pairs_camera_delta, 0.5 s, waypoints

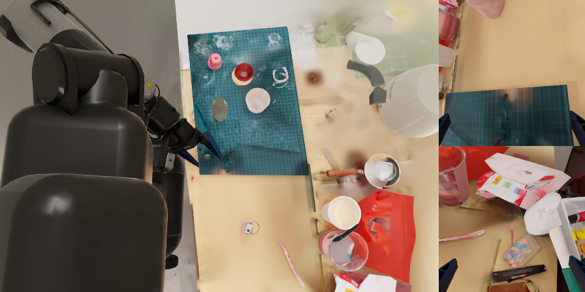R 125 465 712, 77 -10 63, 26 95 -17, 101. L -33 41 911, 65 66 37, -64 22 74, 101. Camera 955, 0 -17 -99

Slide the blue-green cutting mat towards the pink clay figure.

L: position x=-13 y=+4 z=-2 rotation rx=-0.4 ry=-3.9 rz=+0.9
